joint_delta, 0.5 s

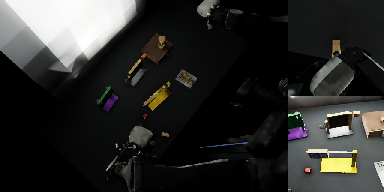R joints 2 -39 45 -61 -65 -13, 410 -369 191, 9 18 -98, 89 -46 0, 30, tips -48 -100 66, -48 -44 71, -30 -74 2, -42 -74 -12, -52 -71 -29. L joints 100 -50 75 37 -83 27, 244 259 59, -52 -25 -82, 41 -91 1, 29, tips 11 -97 78, 11 -42 79, 18 -73 14, 36 -72 6, 55 -70 -2. Camera 239 317 1011, 19 -21 -96, -76 -65 0

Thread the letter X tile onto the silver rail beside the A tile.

R500500500500500500506t500500500i500500500 L502467512495516517507t500500500i500500500r500500500
